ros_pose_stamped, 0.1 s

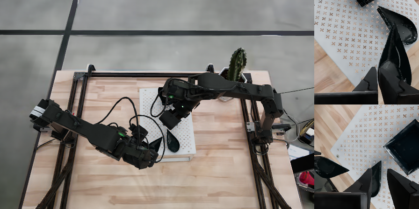R 0 -31 257, -16 39 -91, 68 -62 -39, 16. L -94 70 229, 28 -45 -85, -60 -77 21, 1. Camera -305 24 1040, 43 0 -90, 1 -100 0
right_pose: {position: {x: 0.0004, y: -0.0307, z: 0.2574}, orientation: {x: -0.900, y: -0.379, z: -0.002, w: 0.216}}
right_gripper: {position: 0.0159}
left_pose: {position: {x: -0.0943, y: 0.0699, z: 0.2287}, orientation: {x: 0.918, y: -0.287, z: 0.208, w: 0.179}}
left_gripper: {position: 0.0011}

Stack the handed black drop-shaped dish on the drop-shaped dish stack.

right_pose: {position: {x: -0.0102, y: -0.0330, z: 0.2610}, orientation: {x: -0.921, y: -0.318, z: 0.029, w: 0.224}}
right_gripper: {position: 0.0155}
left_pose: {position: {x: -0.0894, y: 0.0609, z: 0.2323}, orientation: {x: 0.928, y: -0.234, z: 0.224, w: 0.184}}
left_gripper: {position: 0.0000}
